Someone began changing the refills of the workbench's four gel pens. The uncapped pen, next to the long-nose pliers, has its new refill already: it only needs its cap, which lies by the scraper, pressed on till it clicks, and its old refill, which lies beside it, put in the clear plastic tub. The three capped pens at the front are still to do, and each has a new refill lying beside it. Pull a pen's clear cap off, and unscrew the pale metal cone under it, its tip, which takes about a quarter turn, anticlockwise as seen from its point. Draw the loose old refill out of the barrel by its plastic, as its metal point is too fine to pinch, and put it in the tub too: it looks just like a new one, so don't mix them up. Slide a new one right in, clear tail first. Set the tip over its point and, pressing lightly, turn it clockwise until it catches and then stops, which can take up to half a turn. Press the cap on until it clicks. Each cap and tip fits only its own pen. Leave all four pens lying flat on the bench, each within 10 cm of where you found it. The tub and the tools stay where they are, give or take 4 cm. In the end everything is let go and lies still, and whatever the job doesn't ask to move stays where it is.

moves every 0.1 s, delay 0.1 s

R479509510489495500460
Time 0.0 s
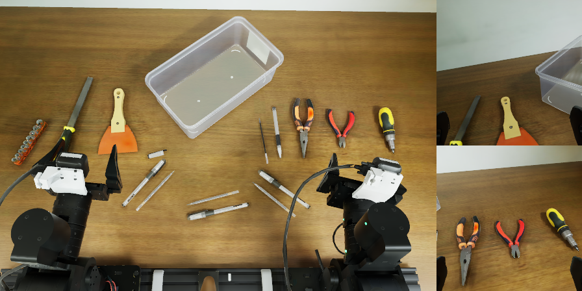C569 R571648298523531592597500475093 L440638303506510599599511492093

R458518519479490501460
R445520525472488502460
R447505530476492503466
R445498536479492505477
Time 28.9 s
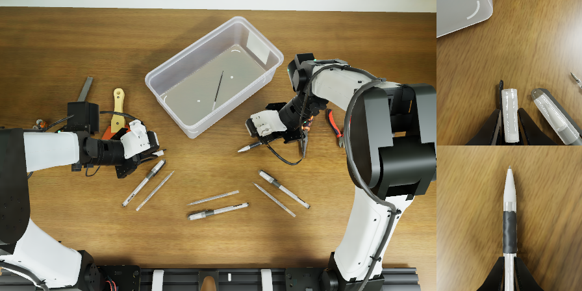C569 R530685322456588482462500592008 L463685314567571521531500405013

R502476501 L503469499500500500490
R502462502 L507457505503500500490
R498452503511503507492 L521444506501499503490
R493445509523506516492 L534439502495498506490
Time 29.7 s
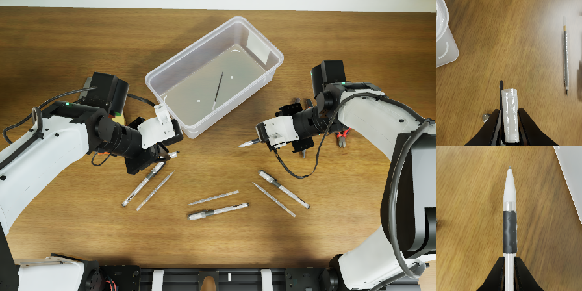C569 R529671319436576515475461589008 L477660305551586502533482407013

R483452478522510538492 L543440494488489510490
R484453475520509539492 L544442494488489509490
R485456472516508539492 L542454495487489508490
R486460469512506539492 L541463497487490507490
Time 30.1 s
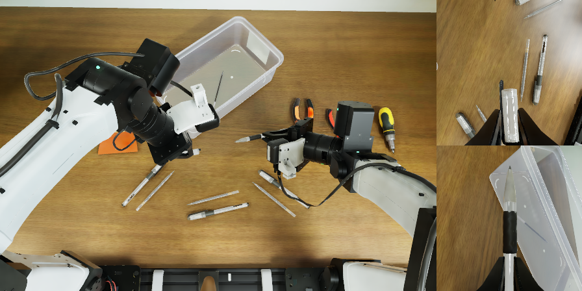C569 R526659316421541545499425566008 L488644301539592492540475412013

R490477474497503529492 L535478502492492503490
R494498482481500519492 L530490505497494499490
R497501493483500510492 L525499505499496498490
R498495499493500506492 L525502506500498497490
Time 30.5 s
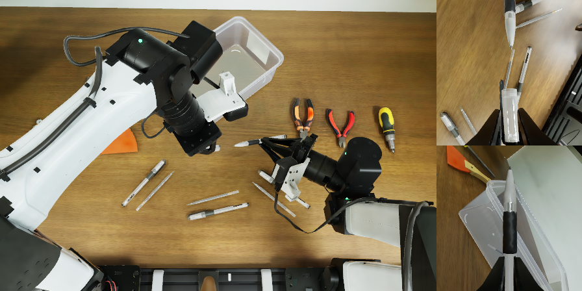C569 R523652310416515552521421558008 L498639300532594486548471417013

R498495499496500504492 L520500504500499497490
R499495500497499503492 L514496503500500496490
R499496500 L511492502501500495490
R499496500 L510491502501500495490
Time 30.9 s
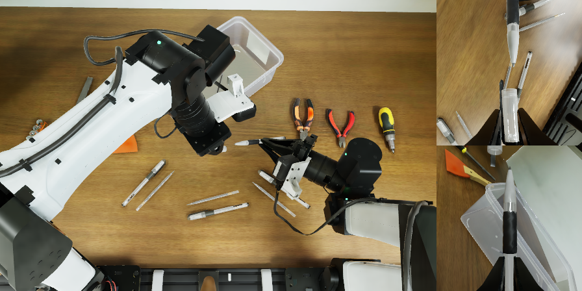C569 R523652310415514551525425562008 L501642301531594486550471418013

R499496501 L510491501501501495490
R500496502 L510491501501501495490
R500496502 L509493500501501496490
R500496502 L507495499500501496490
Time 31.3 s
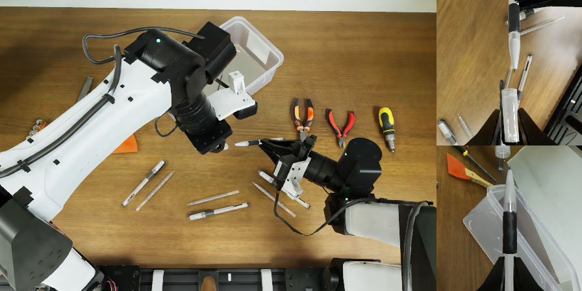C569 R523652309415514550525426563008 L502640302532594487550472418013

R500497502 L505497498
R500498502 L503498499
R500498502 L501498499
R500498502
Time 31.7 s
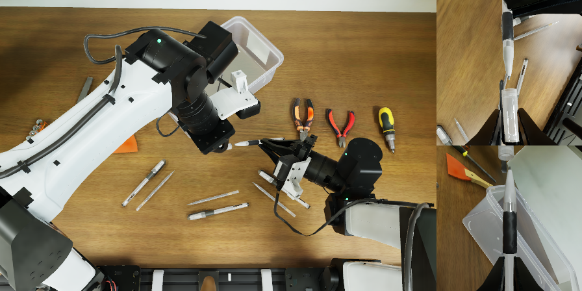C569 R523651309415514550525426563008 L503640302534593486549470418013

R500498502
R500498502
R500499502
hold
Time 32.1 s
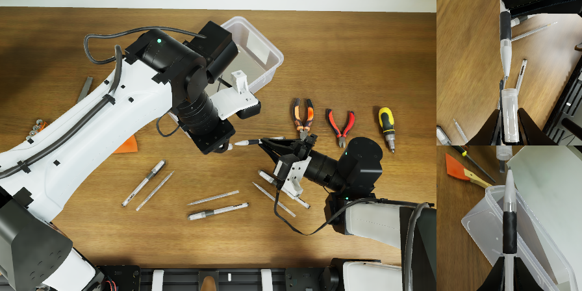C569 R523651310415514550525426562008 L503640301535593486549469418013

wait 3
R500502498
R500503496
R500503496
R500504496
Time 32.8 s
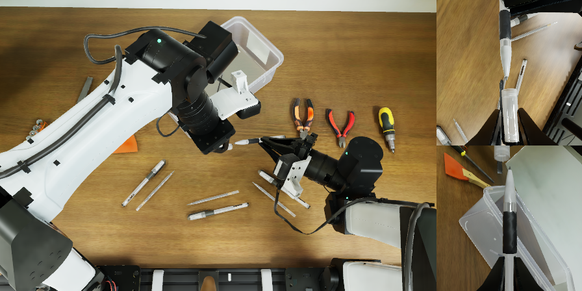C569 R523650310415513551525425561008 L503640301535593486549469418013

R500505496 L501500501
R500505496 L502501501
R500505496 L503502501
R500506496 L505503501
R500506496 L504503501
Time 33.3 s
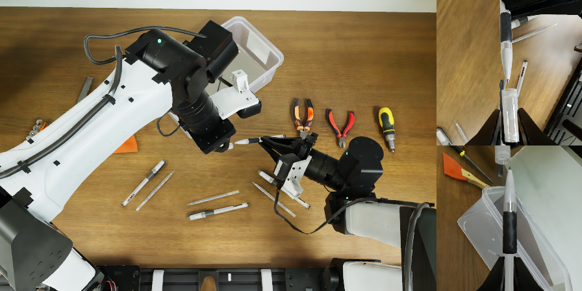C569 R523650310415513551525424560008 L504640302535593487548470418013

R500506496 L502503501
R500504497 L501503501
R500502498 L502503501
L502503501
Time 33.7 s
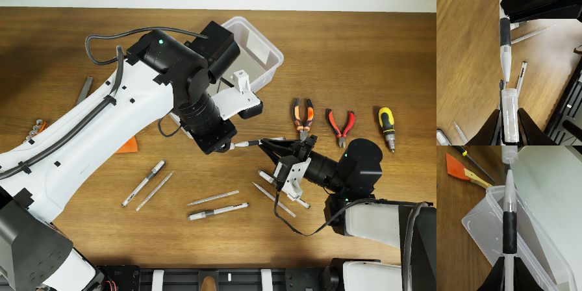C569 R523651309415514551525425562008 L504640302535593487548470417013

L501503501
L501503502
L501504501
L501504501
